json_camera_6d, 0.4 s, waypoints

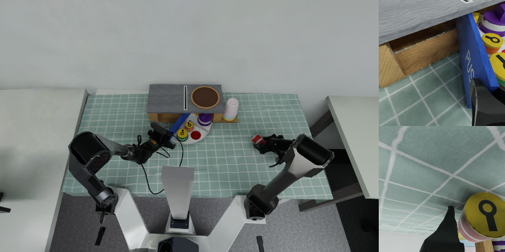R 358 86 999, -37 -2 93, -82 48 -32, 60. L -95 37 963, 46 -33 83, 84 47 -28, 8. Camera 914, 2 -52 -85
{"right": {"position": [0.358, 0.086, 0.999], "rotation": [0.444, 0.875, 0.192, -0.816, 0.484, -0.317], "gripper": 0.060}, "left": {"position": [-0.095, 0.037, 0.963], "rotation": [0.301, -0.817, -0.492, 0.836, 0.474, -0.276], "gripper": 0.008}}

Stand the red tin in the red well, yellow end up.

{"right": {"position": [0.358, 0.086, 0.999], "rotation": [0.455, 0.871, 0.184, -0.813, 0.491, -0.312], "gripper": 0.000}, "left": {"position": [-0.095, 0.036, 0.963], "rotation": [0.301, -0.819, -0.489, 0.840, 0.470, -0.271], "gripper": 0.002}}
